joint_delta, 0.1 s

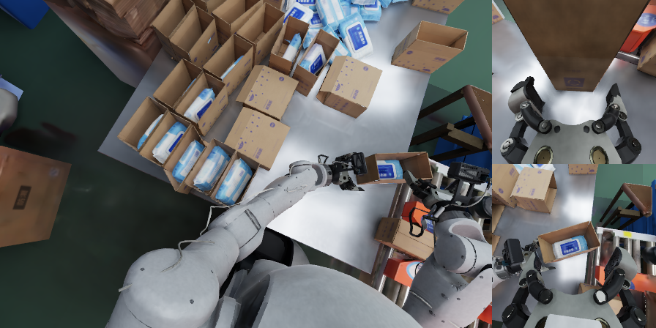R joints -88 -80 92 -126 -78 -4 64, 459 -235 226, 80 13 -58, 17 -99 1, 121. L joints 64 -99 -62 -44 104 -26 14, 457 -130 41, 51 -81 -29, -85 -53 0, 121. Camera 161 203 858, 18 7 -98, 42 -91 1

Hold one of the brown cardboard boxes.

L444464506602508524535500
